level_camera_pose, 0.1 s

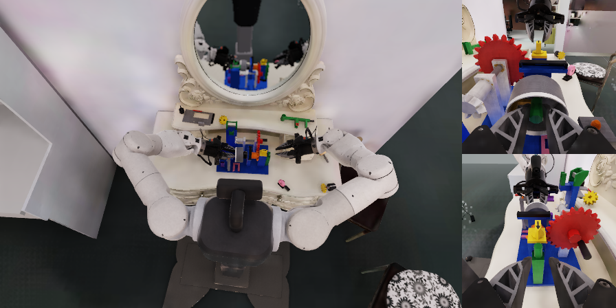R 231 1103 593, -87 48 6, 7 0 100, 25. L 28 1144 606, 94 34 -5, -5 -2 -100, 15. Camera 1242, 1 88 47, 100 -1 0
R558776398413548506507500600025 L507786401594534495495498400015

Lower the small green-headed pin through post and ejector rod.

R559775398413548506507500600025 L507786401594534495495498400000
